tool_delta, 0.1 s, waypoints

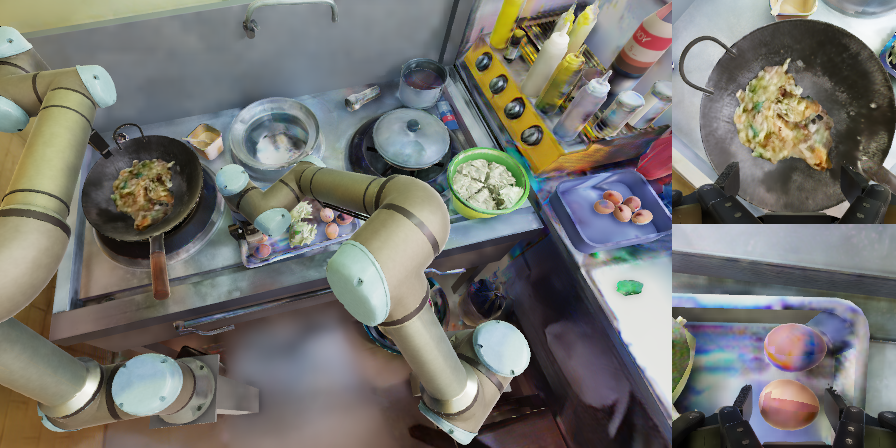R -252 1022 496, 0 100 0, -94 0 -33, 65. L -636 760 626, 1 100 0, 83 0 -56, 87. Camera 1051, -2 88 47, 100 2 0

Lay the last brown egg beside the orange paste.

R500500465500500500499 L500500500500500500501
